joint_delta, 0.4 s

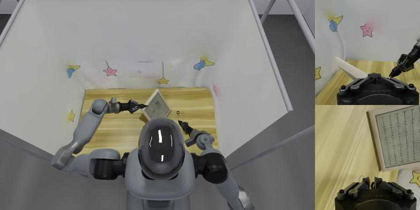R joints -95 58 20 120 -70 10 -29, 391 -145 47, 70 43 -57, 48 31 82, 12. L joints 60 -37 -12 -100 -37 9 58, 436 84 212, 20 -93 -30, -98 -20 -2, 0. Camera -153 9 1331, 47 0 -88, 0 -100 0

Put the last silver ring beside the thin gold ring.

R579531407572447499412501 L501501505502504505500500
